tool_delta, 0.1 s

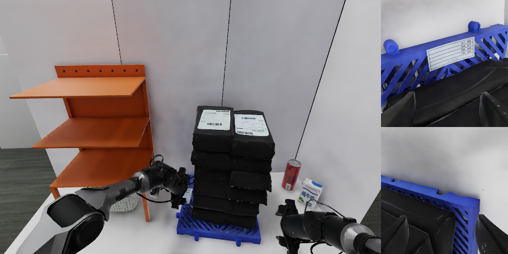R 280 558 406, -2 81 59, -20 57 -80, 59. L -28 564 557, 26 84 48, 18 -53 83, 58. Camera 683, 0 45 89, 100 1 0

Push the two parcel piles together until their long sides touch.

R493508492502500506501 L493485463493494505501
